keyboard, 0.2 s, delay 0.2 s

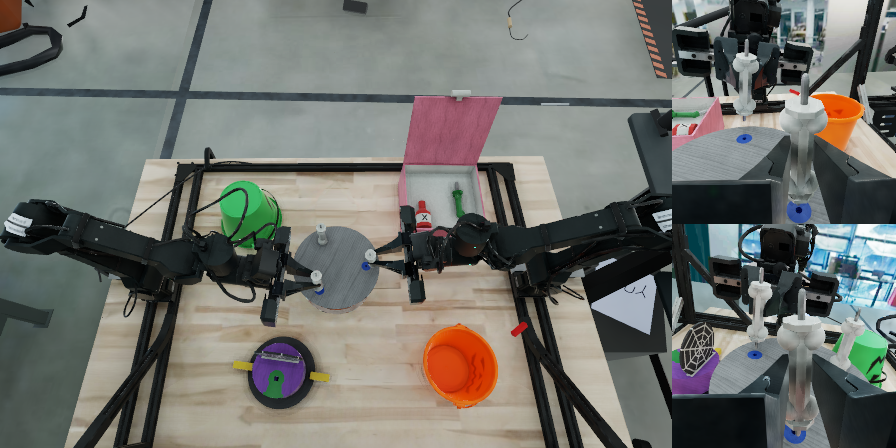R 60 673 251, -99 14 -3, -5 -14 99, 13. L -54 681 209, 99 14 -10, -10 0 -99, 13. Camera 919, -2 90 44, 100 2 0

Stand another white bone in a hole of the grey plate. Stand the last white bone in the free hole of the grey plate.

R> a2 f3 w2 k2 e1 j2 x13 L> x13
